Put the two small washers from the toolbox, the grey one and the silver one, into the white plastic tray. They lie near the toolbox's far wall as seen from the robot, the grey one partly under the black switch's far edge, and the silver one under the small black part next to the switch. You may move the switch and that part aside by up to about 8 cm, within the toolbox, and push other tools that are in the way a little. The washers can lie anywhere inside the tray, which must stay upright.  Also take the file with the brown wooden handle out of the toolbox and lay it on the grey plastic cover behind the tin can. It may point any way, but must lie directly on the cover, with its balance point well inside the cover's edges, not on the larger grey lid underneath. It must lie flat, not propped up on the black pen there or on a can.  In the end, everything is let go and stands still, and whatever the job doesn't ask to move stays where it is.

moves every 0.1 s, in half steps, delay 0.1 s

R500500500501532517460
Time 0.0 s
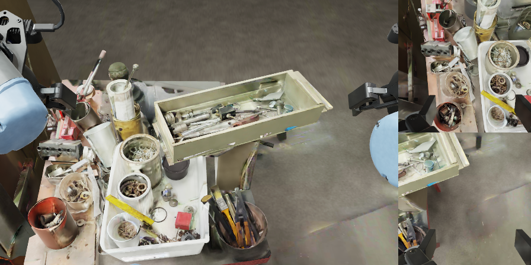C547 R584612371502588548600499497087 L428613370500588548600500500087

R500500500502564534460
R500500500503594551460
R500500500502598555460
R500500500501566536463
R500500500500526515473
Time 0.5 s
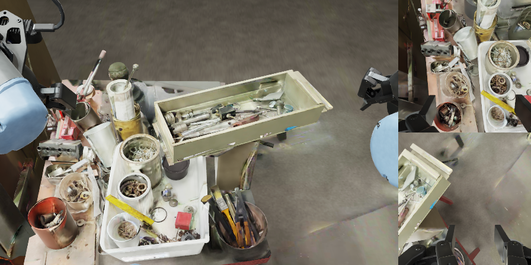C547 R584612371502588548583525451047 L428613370500588548600500500087

R500500500501500498484
hold
hold
hold
hold
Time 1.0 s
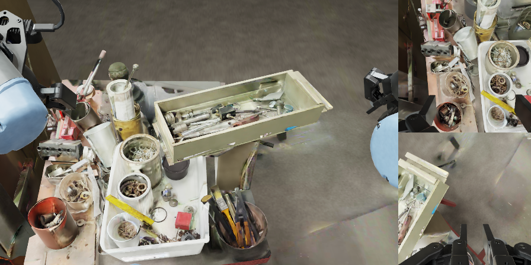C547 R584612371503588548575530441020 L428613370500588548600500500087

R491502508498500501500
R466508529492502506500
R428518557482506511500
R391532582475512513500
R360548593467516513500
R336564598463518512500
R321580593462520509500
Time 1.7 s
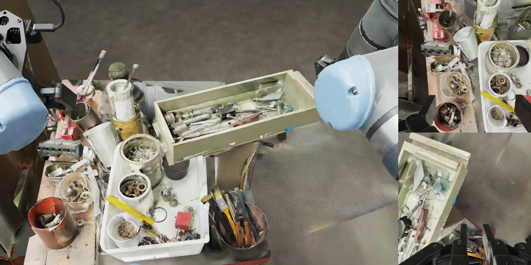C547 R563619386498595532568524431020 L428613370500588548600500500087

R316590582463522505500
R324596563464522501500
R344590544469520499500
R377576527476516497500
R420550515485510495500
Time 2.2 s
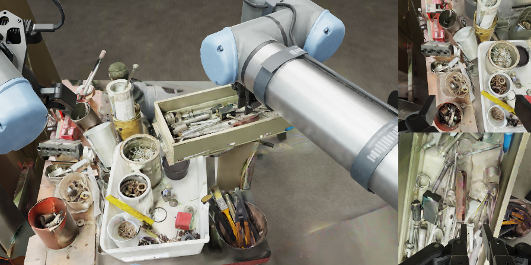C547 R524640402499600505555505416020 L428613370500588548600500500087

R465522506492504498500
R491506501
hold
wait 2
R500522500
R499566498500496500500
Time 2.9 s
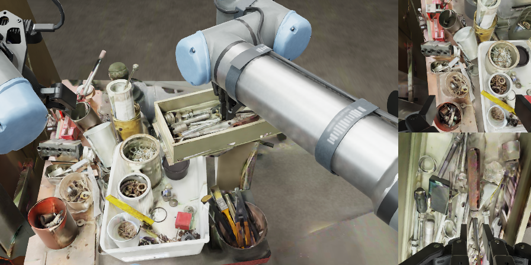C547 R517645403500600500552500415020 L428613370500588548600500500087

R500584494
R501556496
R501518498
hold
hold
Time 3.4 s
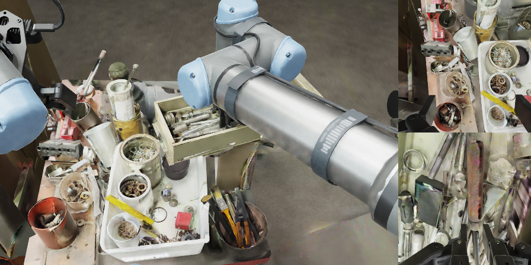C547 R517655402500600500554500416020 L428613370500588548600500500087

hold
R499502502
R501502502
R503502503
R505502504
R505504504
R503504503
hold
R500504500
hold
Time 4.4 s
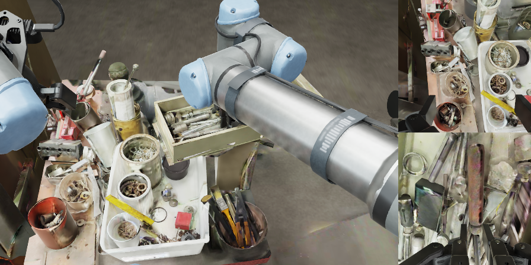C547 R518656403500600500554500416020 L428613370500588548600500500087

R500504500
R500504500
R500504500
R500504500
R500504500
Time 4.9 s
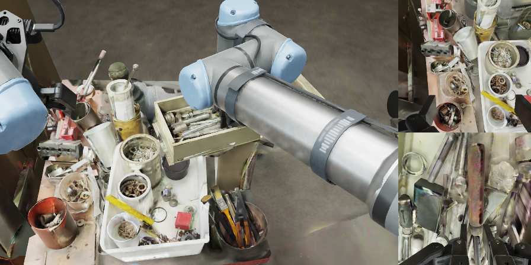C547 R518657403500600500554500416020 L428613370500588548600500500087

R500500500
hold
R500498500
R500496500
hold
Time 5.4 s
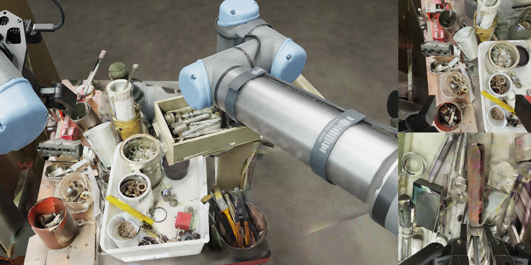C547 R518657403500600500554500416020 L428613370500588548600500500087

hold
hold
hold
R499498502502500501480
R500500500502500501480
R500500500502500501480
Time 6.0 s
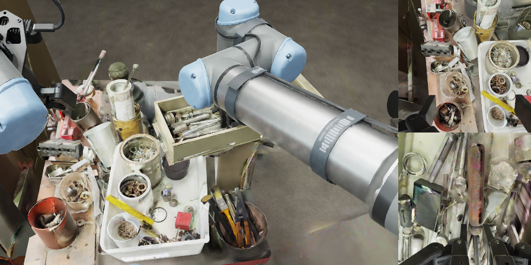C547 R518656403500600500554500416016 L428613370500588548600500500087

R501502498500500500487
R500502500500500500487
R500500500500500500487
R500482500
R500462500
R493438523500506500490
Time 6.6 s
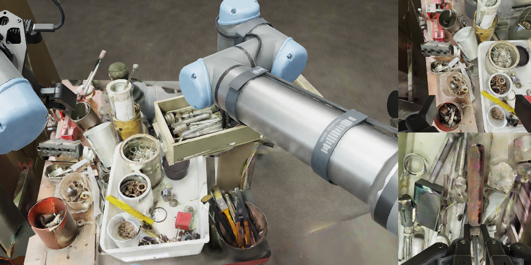C547 R518655403500600500554500416013 L428613370500588548600500500087

R489428543500514500490
R486426565500520500490
R485428569500520500490
R483428574500520500490
R483428574500520500490
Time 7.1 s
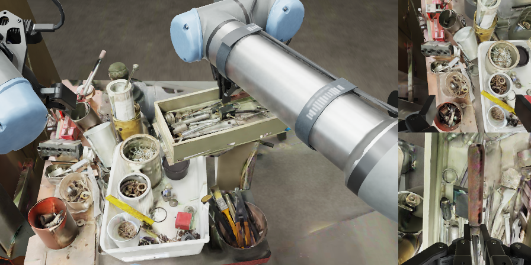C547 R515638414500600501543501410013 L428613370500588548600500500087

R485430575500522500490
R485430575500522500490
R490456547500514500490
R496484520
hold
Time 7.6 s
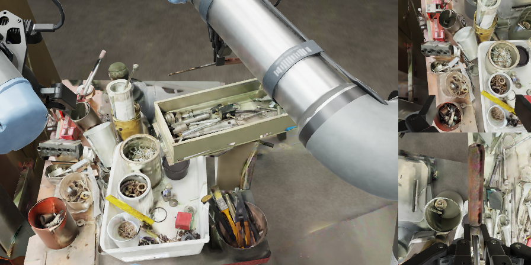C547 R512624429500600501530501405013 L428613370500588548600500500087

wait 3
R496508511
R485532541500502500490
R468568584498508499490
R455610624498512499490
R450646648500514500490
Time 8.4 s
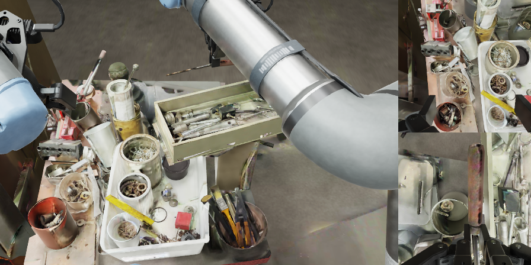C547 R508632438500600500528500404013 L428613370500588548600500500087

R451678659500514500490
R458702657500516500490
R468714645498516499490
R481712624498516499490
R488692599498514499490
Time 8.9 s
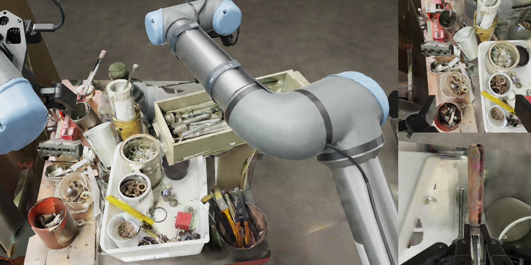C547 R499674472500600500516500401013 L428613370500588548600500500087

R495658570500510500490
R500602542500506500490
R501548517
R500512506
hold
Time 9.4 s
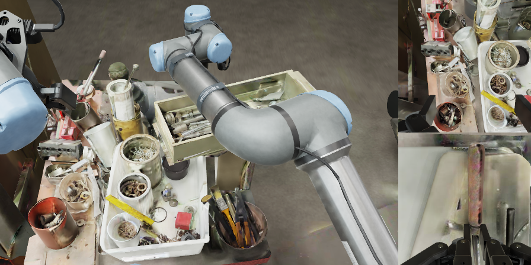C547 R498700485500600500510500401013 L428613370500588548600500500087

hold
R500504500
R500504500
hold
hold
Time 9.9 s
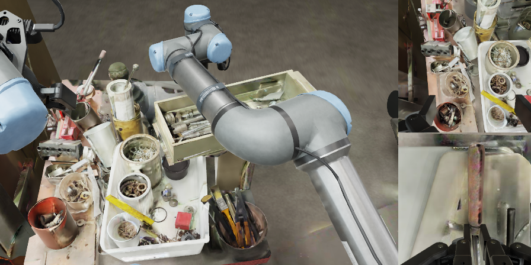C547 R498700485500600500510500401013 L428613370500588548600500500087

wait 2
R500502500
R500504500
R500506500
R500506500
R501506498
R501506498
R501506498
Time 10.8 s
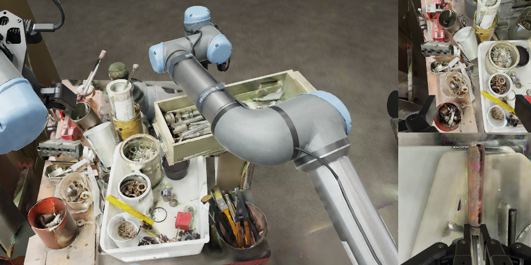C547 R498701485500600500510500401013 L428613370500588548600500500087

R500502500
R500502500
hold
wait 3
R500498500500500500514
R500498500500500500512
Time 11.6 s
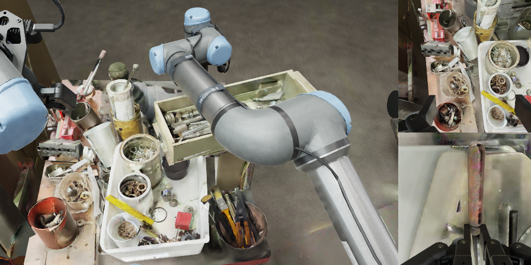C547 R498702485500600500510500401013 L428613370500588548600500500087

R500496500500500500512
R500494500500500500506
R500468500
R499444502
R504416489502508501500
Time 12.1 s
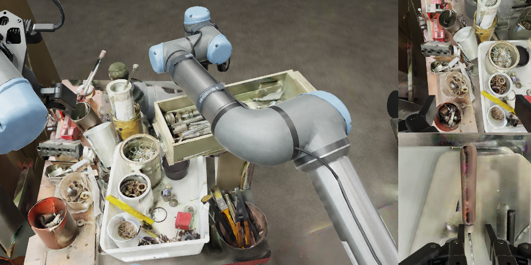C547 R498701485501600499510499401025 L428613370500588548600500500087

R508404475502514501500
R512402454500528500505
R514408441500536500505
R519412431500542500509
R519410431502542501500
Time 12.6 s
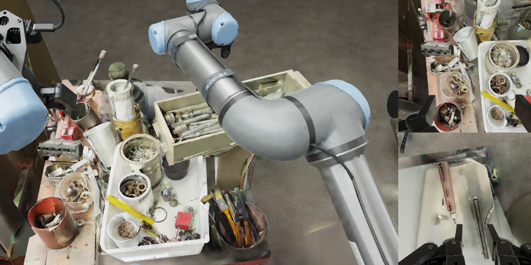C547 R501680476501600499491499400030 L428613370500588548600500500087

R519412431502542501507
R517412430502542501500
R520412429500542500507
R520412429500542500500
R520414427500542500507
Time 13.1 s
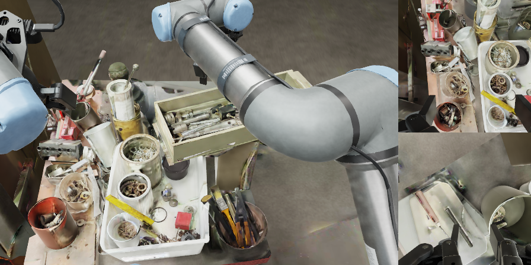C547 R505660460501600500459500409038 L428613370500588548600500500087

R519412426502542501500
R518412428500542500507
R520414429500542500500
R520414429500542500507
R520414427502544501500
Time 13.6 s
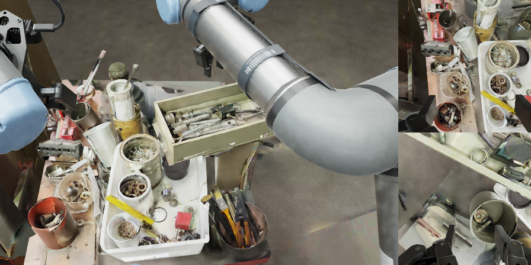C547 R510641444501600499430500428047 L428613370500588548600500500087

R520414429500544500507
R520414427500542500500
R512446454500526500500
R502474480502510501500
hold
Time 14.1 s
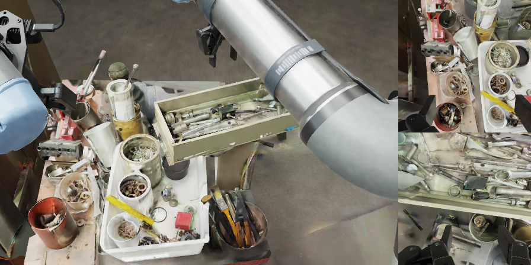C547 R514625429500600500413500451055 L428613370500588548600500500087

hold
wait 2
R501510496500504500500
R505538485500514500500
R510574468500526500500
R517602451500536500500
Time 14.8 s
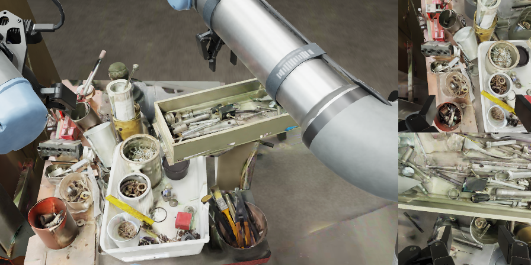C547 R515629428501600500410500456055 L428613370500588548600500500087

R522610442500538500500
R524600442502534501500
R517568457501522502500
R509530478499510502500
R502504494
